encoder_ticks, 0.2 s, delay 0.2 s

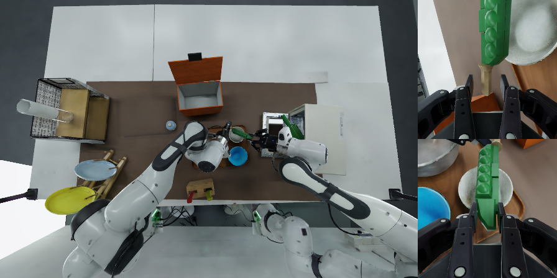R joints 89 -39 -84 -148 10 164 -76, 516 -255 115, 28 65 -71, 92 -39 0, 28. L joints -40 31 -8 -99 71 170 10, 586 -131 105, 62 -37 -69, -64 28 -72, 41. Camera 435 -17 874, 9 0 -100, 0 -100 0
3060,1609,1093,367,2163,3911,1188,28,1590,2398,1959,926,2858,3982,2160,41

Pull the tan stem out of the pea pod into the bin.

3060,1609,1093,367,2163,3911,1188,0,1585,2397,1966,924,2870,3988,2142,2
